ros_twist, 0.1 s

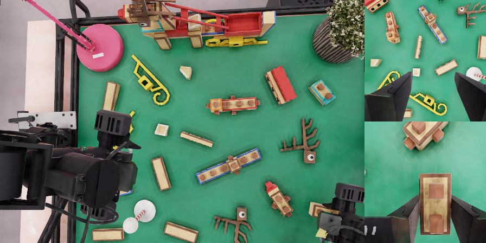R -186 -290 59, 5 25 -97, 98 -19 1, 31. L -37 144 312, -2 -38 -92, -98 19 -5, 49. Camera 13 -20 822, 5 13 -99, 0 -99 -13

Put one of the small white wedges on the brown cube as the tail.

right_twist: {linear: {x: -0.021, y: 0.196, z: 0.103}, angular: {x: -0.18, y: -0.04, z: 0.39}}
right_gripper: {position: 0.017}
left_twist: {linear: {x: 0.069, y: -0.045, z: -0.174}, angular: {x: 0.41, y: -0.14, z: -1.11}}
left_gripper: {position: 0.050}
